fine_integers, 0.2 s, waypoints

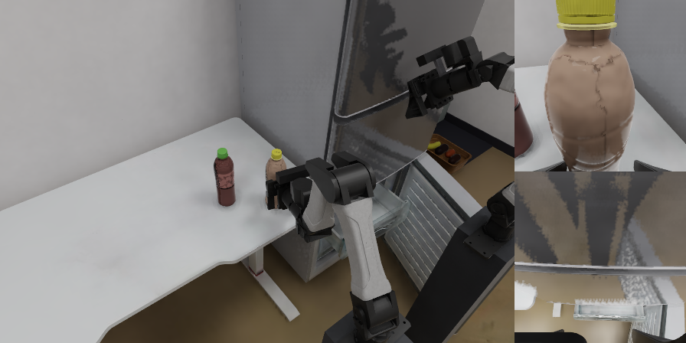R 333 -254 300, 73 -2 -69, 0 -100 3, 74. L 486 127 68, 95 -24 -18, -24 -97 0, 73. Camera -139 645 913, 60 -42 -68, -58 -82 -1
33316,-25411,29992,28621,136,12323,7400,48551,12742,6760,22877,-2822,18992,7331

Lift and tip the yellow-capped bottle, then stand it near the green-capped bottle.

33310,-25412,29976,28624,137,12315,7400,49551,12994,7529,22694,-2583,19362,7331
